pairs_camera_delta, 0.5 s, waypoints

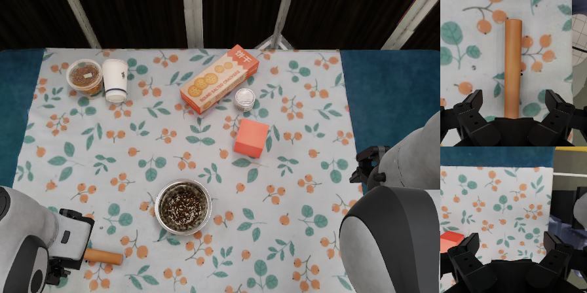R 226 98 527, -1 38 92, 3 92 -38, 85. L -327 231 733, -3 45 89, -14 88 -45, 85. Camera 831, 2 -36 -93

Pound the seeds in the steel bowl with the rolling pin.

L: position x=-9 y=+2 z=+6 rotation rx=-0.4 ry=+0.0 rz=+1.0
